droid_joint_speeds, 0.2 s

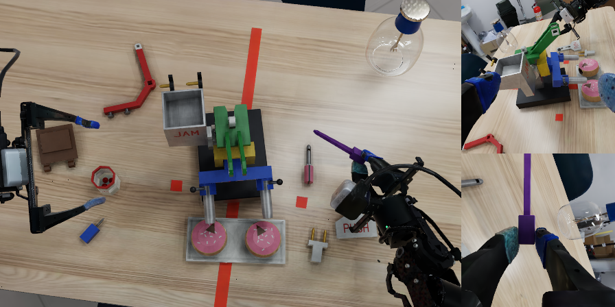R joints 10 39 -40 57 -15 -9 23, 355 -201 75, 85 37 -38, 51 -39 77, 13. L joints -36 -71 73 72 -8 -31 -71, 250 172 234, 25 -96 -14, -93 -20 -30, 91. Camera 60 -25 895, 32 4 -95, 12 -99 0

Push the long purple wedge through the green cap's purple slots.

[0.26, -0.25, -0.14, -0.46, -0.39, -0.54, 0.42, 1.00, 0.00, 0.00, 0.00, 0.00, 0.00, 0.00, 0.00, 0.00]
